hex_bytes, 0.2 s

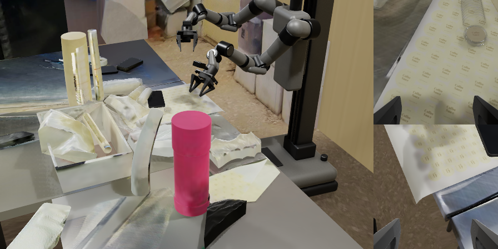R 2 824 2207, 0 59 -81, -100 0 0, 60. L 41 891 1853, -55 61 -56, -72 0 70, 59. Base. Camera 972, 0 50 87, 100 0 0

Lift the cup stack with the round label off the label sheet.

80080080080080080052C80080080080080080052787D7E4800
